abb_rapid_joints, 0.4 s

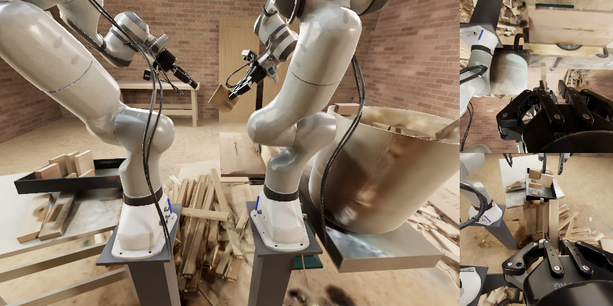R joints -6 -31 0 -145 48 100 65, 366 -84 365, -3 74 -68, 100 6 2, 17. L joints -25 -38 26 -144 -36 108 98, 364 80 409, 0 -77 -64, 100 1 -2, 34. Camera -531 2 533, 89 -8 -45, -8 -100 3
T_ROB_R: MoveAbsJ [-6.2,-30.6,-0.1,-145.0,47.8,100.0,65.4], vmax, fine, tool0;
T_ROB_R: g_MoveTo 17.0;
T_ROB_L: MoveAbsJ [-24.6,-38.1,26.2,-144.5,-36.1,108.4,98.4], vmax, fine, tool0;
T_ROB_L: g_MoveTo 33.8;

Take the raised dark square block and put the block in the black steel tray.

T_ROB_R: MoveAbsJ [-4.3,-31.1,2.3,-148.6,55.2,104.6,67.3], vmax, fine, tool0;
T_ROB_R: g_MoveTo 0.0;
T_ROB_L: MoveAbsJ [-26.5,-37.6,25.3,-146.4,-38.8,111.8,100.7], vmax, fine, tool0;
T_ROB_L: g_MoveTo 34.0;
